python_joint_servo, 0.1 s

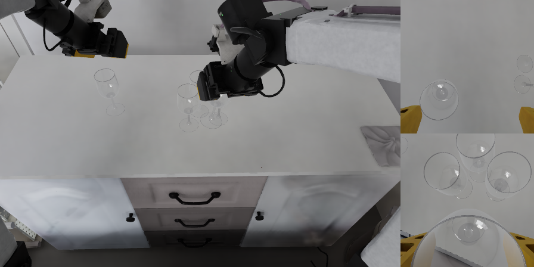R joints 30 98 76 -35 -2 13, 377 -60 184, 44 30 -84, 33 -93 -16, 57. L joints -3 114 101 -48 19 8, 489 203 204, 44 -33 -83, -32 -92 20, 83. Camera -80 -5 602, 63 -2 -78, -2 -100 1
right.servo_j([0.517, 1.717, 1.322, -0.612, -0.033, 0.231])
right.gripper.move(0.057)
left.servo_j([-0.051, 1.995, 1.759, -0.835, 0.324, 0.143])
left.gripper.move(0.083)

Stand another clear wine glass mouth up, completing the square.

right.servo_j([0.569, 1.781, 1.272, -0.566, 0.094, 0.228])
right.gripper.move(0.051)
left.servo_j([-0.054, 2.020, 1.767, -0.836, 0.210, 0.233])
left.gripper.move(0.084)
